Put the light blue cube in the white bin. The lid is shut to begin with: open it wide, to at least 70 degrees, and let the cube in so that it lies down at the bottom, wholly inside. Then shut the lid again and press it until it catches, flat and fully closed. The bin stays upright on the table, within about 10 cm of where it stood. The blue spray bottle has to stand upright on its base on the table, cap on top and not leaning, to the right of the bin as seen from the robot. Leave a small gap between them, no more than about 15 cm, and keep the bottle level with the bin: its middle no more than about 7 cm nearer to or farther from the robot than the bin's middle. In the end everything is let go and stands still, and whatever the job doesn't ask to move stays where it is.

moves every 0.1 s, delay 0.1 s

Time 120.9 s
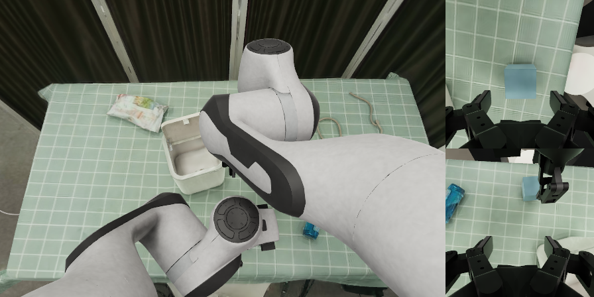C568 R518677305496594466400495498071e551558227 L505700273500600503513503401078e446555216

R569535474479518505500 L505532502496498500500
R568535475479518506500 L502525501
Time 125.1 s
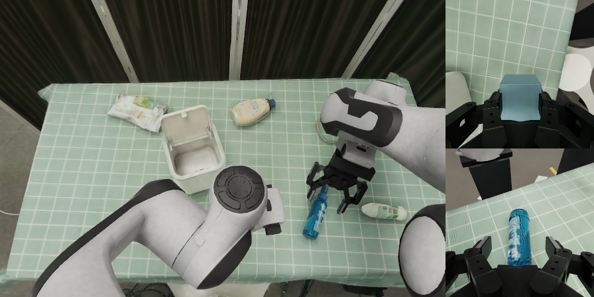C568 R566702292470571436409500542072e569573249 L505683277500600500514500401042e443553202

R499498500 L499500498
L499501498
hold
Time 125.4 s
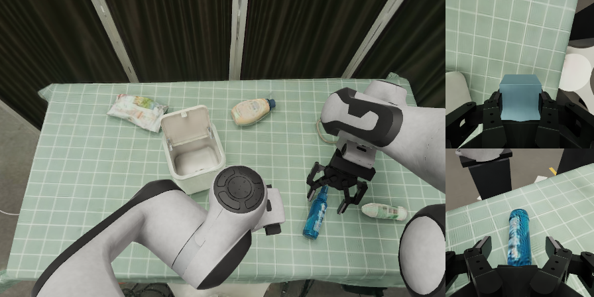C568 R566702292470571436409500542072e569573249 L505683276500600500514500401042e443553202

hold
hold
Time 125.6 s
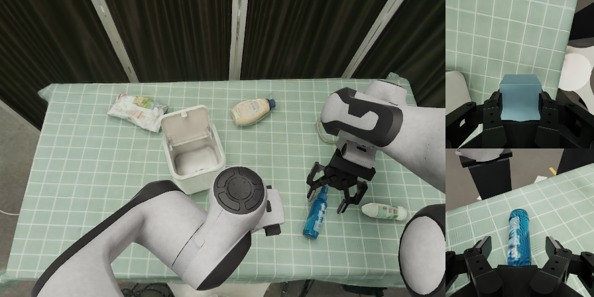C568 R566702292470571436409500542072e569573249 L505683276500600500514500401042e443553202

hold
R498508497 L495487508500504500490
R496517494 L491475516500509500490
R494527489 L485455530500517500490
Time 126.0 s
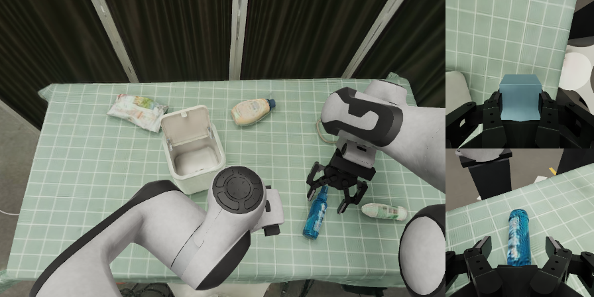C568 R566702292470571436409500542072e569573249 L504683277500600500512500401042e443553201

R492537485 L481439542500523500490
R492540483 L477436554500527500490
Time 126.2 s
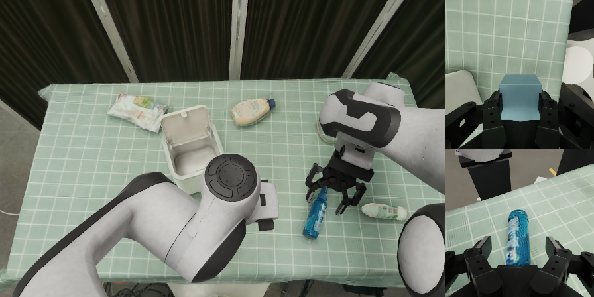C568 R565704291470570435409500542072e569573250 L501677281500600499503499400042e442553199

R492539483 L473440563500530500490
R494531486 L467459572500531501490
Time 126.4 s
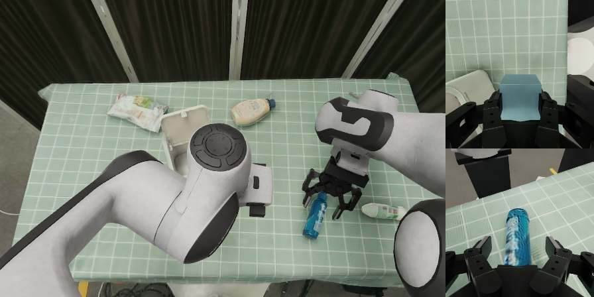C568 R564709288470570435409500542072e569575251 L498667288501600500489500401042e440553197

R496524490 L462477580500531502490
R498517494502500499460 L464496578499528502490
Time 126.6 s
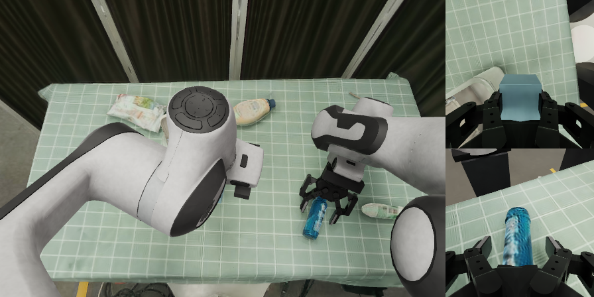C568 R563712286469569435409500542072e569576252 L493658297502600502473502404042e439552198

R499513497502500499460 L468509574497525502490
R499511499502500499460 L478515560497519502490
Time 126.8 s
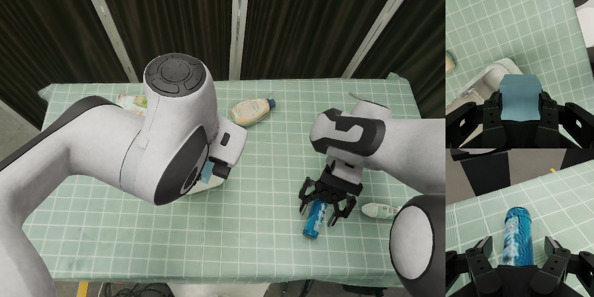C568 R563713285470569434409500542065e569576252 L486656307502600503460503408042e438552203

R499510499502500499460 L485515549497514503490
R499511499502500499460 L493511534498509503490
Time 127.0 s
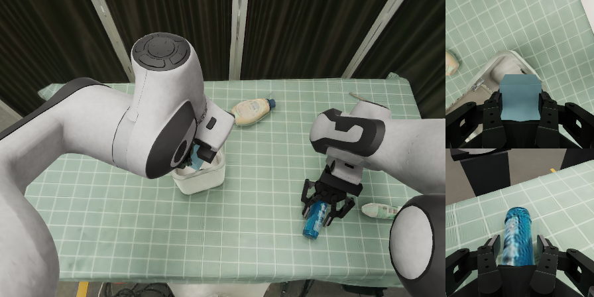C568 R562713285470569434409500542045e569576252 L483658315502600501452502413042e438553210

R499511499502500499460 L497507523499505502490
R499511498502500499461 L499504515499503502490
